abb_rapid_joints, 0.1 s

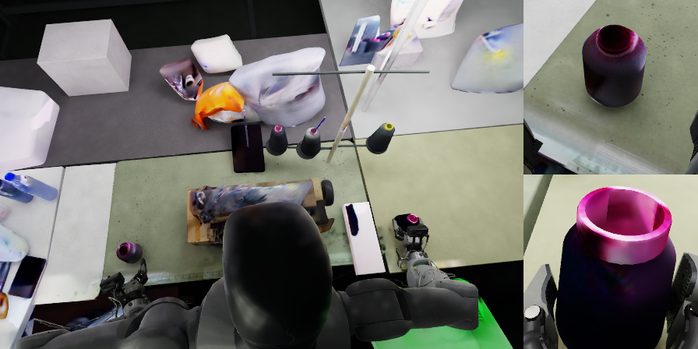R joints -91 -20 29 -59 -8 -10 -66, 296 -597 46, 98 -5 -16, -5 -100 5, 88. L joints 133 -7 -55 -112 -20 23 78, 206 508 121, 86 39 -31, 42 -91 3, 116. Camera 46 8 1277, 38 -3 -92, -10 -100 -1
T_ROB_R: MoveAbsJ [-91.5,-19.9,28.7,-58.6,-7.7,-9.6,-66.0], vmax, fine, tool0;
T_ROB_R: g_MoveTo 88.5;
T_ROB_L: MoveAbsJ [133.2,-7.3,-54.7,-112.2,-20.3,22.8,78.2], vmax, fine, tool0;
T_ROB_L: g_MoveTo 115.7;

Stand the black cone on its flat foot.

T_ROB_R: MoveAbsJ [-91.3,-19.9,28.9,-58.5,-7.9,-9.6,-66.0], vmax, fine, tool0;
T_ROB_R: g_MoveTo 47.5;
T_ROB_L: g_MoveTo 116.4;
